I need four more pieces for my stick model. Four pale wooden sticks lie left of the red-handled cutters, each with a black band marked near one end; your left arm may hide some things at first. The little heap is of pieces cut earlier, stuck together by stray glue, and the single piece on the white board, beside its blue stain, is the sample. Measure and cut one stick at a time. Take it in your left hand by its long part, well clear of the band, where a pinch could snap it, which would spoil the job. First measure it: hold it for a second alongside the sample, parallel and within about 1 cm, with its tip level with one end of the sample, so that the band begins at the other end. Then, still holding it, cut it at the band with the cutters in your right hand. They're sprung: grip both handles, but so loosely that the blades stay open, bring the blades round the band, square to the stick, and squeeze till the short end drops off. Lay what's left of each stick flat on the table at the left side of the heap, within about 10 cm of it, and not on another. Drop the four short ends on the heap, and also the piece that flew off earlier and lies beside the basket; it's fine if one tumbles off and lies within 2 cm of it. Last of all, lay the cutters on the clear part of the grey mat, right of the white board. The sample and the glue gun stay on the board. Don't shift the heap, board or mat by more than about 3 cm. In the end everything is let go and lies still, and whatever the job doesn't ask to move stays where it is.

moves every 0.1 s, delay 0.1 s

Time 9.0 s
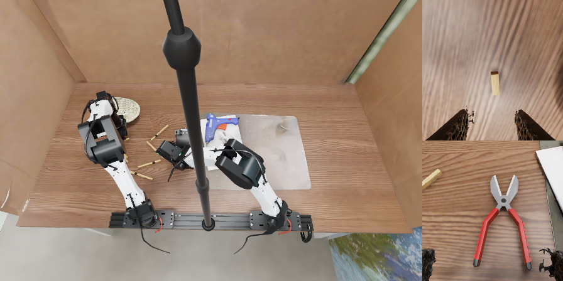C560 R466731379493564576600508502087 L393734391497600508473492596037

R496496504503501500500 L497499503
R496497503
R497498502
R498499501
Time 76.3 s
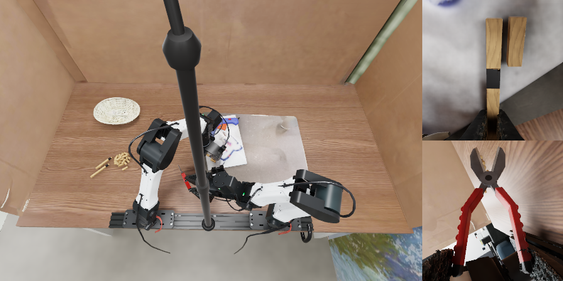C560 R477715326412538527524587456057 L490745373498600499451498413007

hold
hold
hold
hold
hold
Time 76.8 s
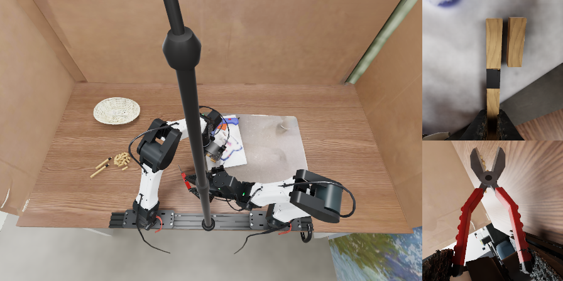C560 R477715326412538527524587456057 L490745373498600499451498413007

hold
hold
hold
hold
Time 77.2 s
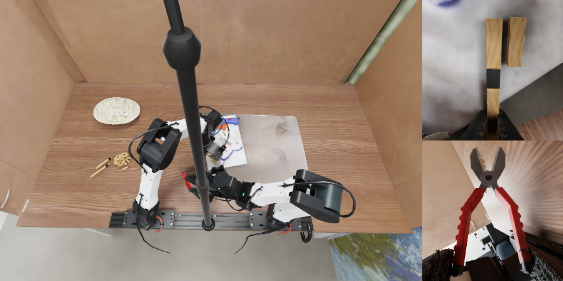C560 R477715326412538527524587456057 L490745373498600499451498413007

hold
hold
L501495502501500499494
L502491503502500499494
L500481507504499497494
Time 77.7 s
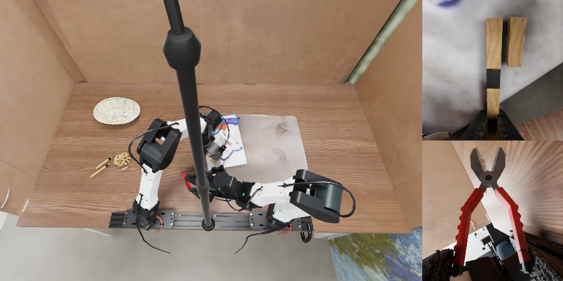C560 R477715326412538527524587456057 L490744373499600499451499413007

L497472511506498496494
L480468518506492496494
L462469524504486497494
L440477524499479499494
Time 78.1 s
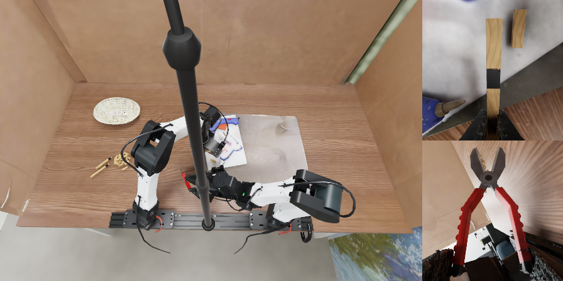C560 R477715326412538527524587456057 L485735376501600504456504410007

L430483521496476500494
L427490512493475500494
L427493506492474499494
L428495494491473498494
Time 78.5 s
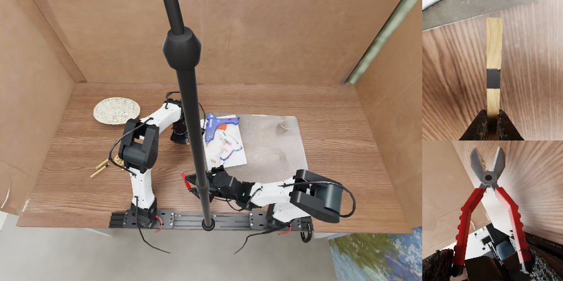C560 R477715326412538527524587456057 L459732380497600495483495402007

L430496486490473497494
R492500502500499499500 L432496477489472496494
R484501504500497497500 L433498471488471495494
R463501508499492494500 L433499468488469494494
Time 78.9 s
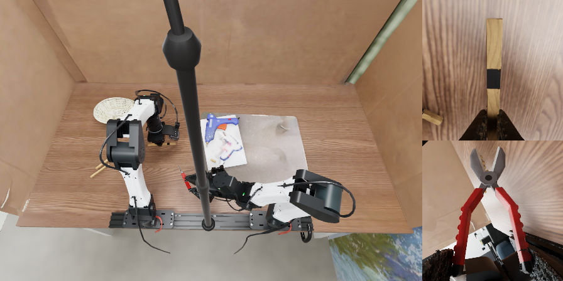C560 R476716326412540527526586456057 L434730374501598482515482403007

R445498512499488493500 L434501466488468494494
R432495515499484495500 L434503467489467493494
R428495515499482496500 L434505470490466492494
R427498514498480498500 L433507472492466491494
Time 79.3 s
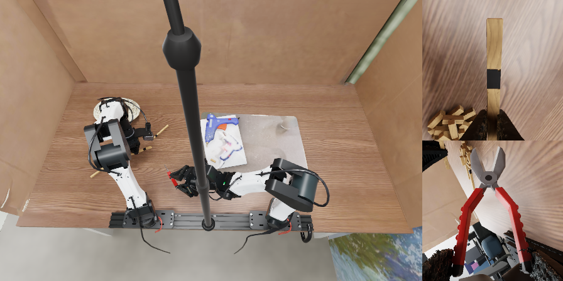C560 R456717331414549514540582458057 L409728363514595472549469418007

R427498514498478500500 L433508471493466491494
R427499514498477502500 L441512475495471491494
R428499513499477504500 L449516479496475492494
R434499512499479506500 L465524486496483491494
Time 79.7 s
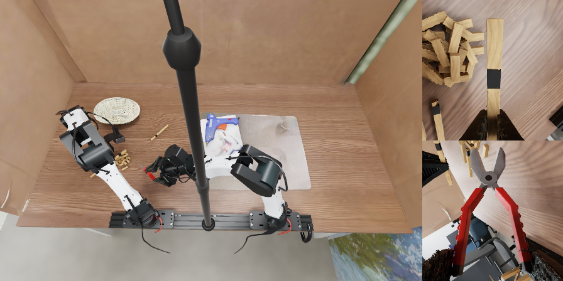C560 R432718337414550494549580465057 L387729353529592473571461442007

R440501512500482507500 L476529490496487491494
R453503512500487506500 L487527495497492492494
R463506512501492505500 L493522496498494493494
R476506510500495504500 L496514499499496495494
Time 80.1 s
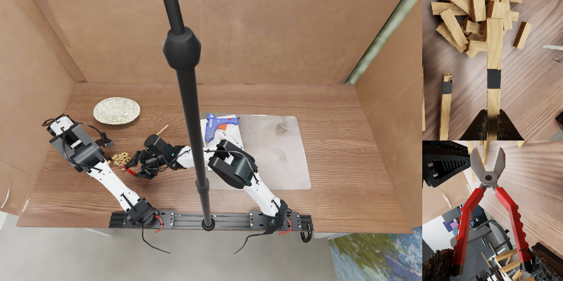C560 R414718340412545482548583473057 L381736350536589472574455450007

R483506510500497503500 L498510500500496496494
R491506508 L499509500500497496494
R495505507 L500508499500497496494
R497505507 L500508499500497496494
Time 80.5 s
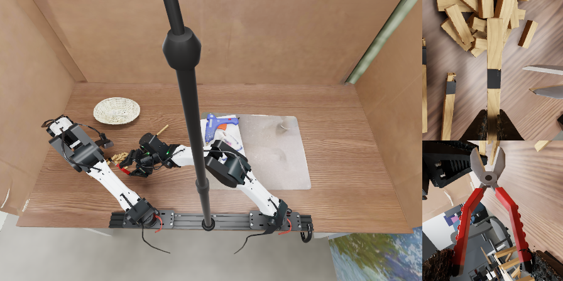C560 R410719341412543480547584474057 L380736351536589473574455451007

R497504507 L500509499500497496494
R498505507 L501507499499498496494
R498505507 L501504500
R499506506
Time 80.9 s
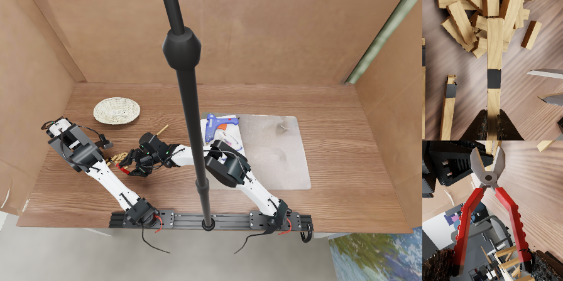C560 R410719342412543480547585474057 L380738350540588473574452453007

R499503503
R499501501
hold
hold
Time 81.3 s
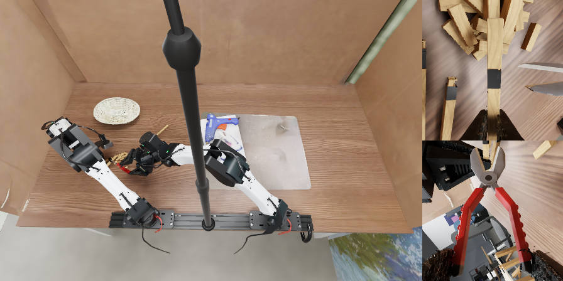C560 R410720343412542480547585474057 L380738351540588473574452453007

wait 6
R499501501
R498502502
R494505504
R493506506500501501500
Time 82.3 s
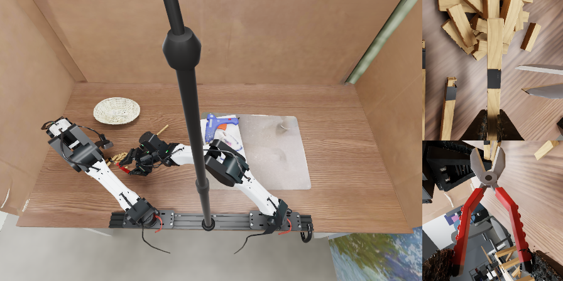C560 R409720343412543480547584474057 L380738351540588473574452453008

R494506506
R494504506
R493501507
R493500507
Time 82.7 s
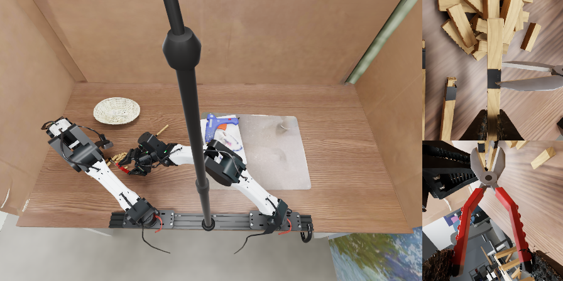C560 R407723344412542480547585474057 L380738351540588473574452453008

R495502506
R496503505501501501500
R497503505
R498502504
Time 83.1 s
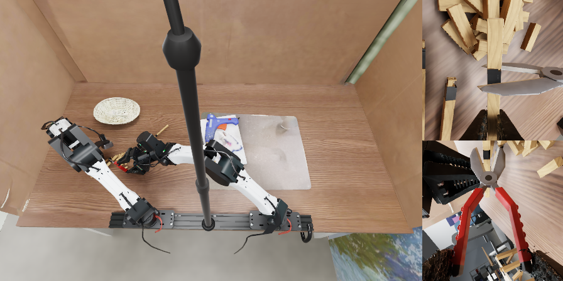C560 R405724345411542480546585474057 L380738351540588473574452453008

R498499504
R499498503
R499498503
R500499503
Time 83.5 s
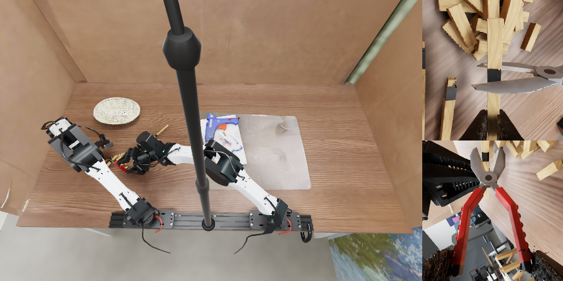C560 R405724346411542480546585474057 L380738351540588473574452453008

R500499503
R500499503
R499499502
hold
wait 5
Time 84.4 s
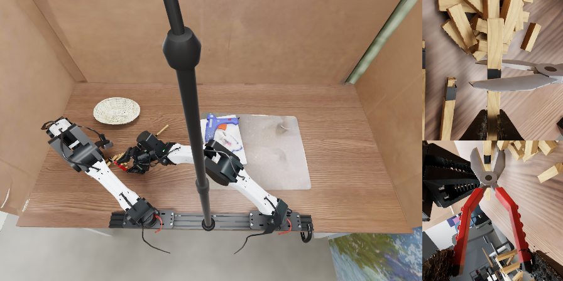C560 R405724347411542481545585474057 L380738351540588473574452453008

hold
hold
R500501499500500500469
R500501499500500500469
R500501499499500500484
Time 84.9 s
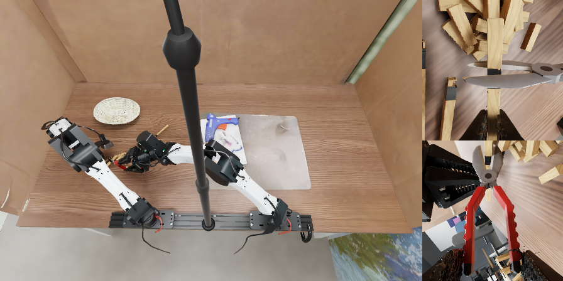C560 R405724347411541481545585474035 L380738351540588473574452453008

R500500499499500500493
R501501499500500500492
R501501499499500500492
hold
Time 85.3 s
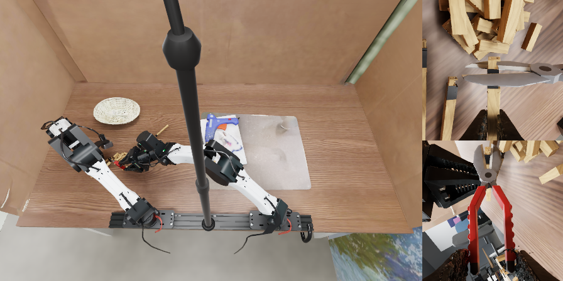C560 R405724347411541481545586474034 L380738351540588473574452453008

hold
hold
hold
R501502499
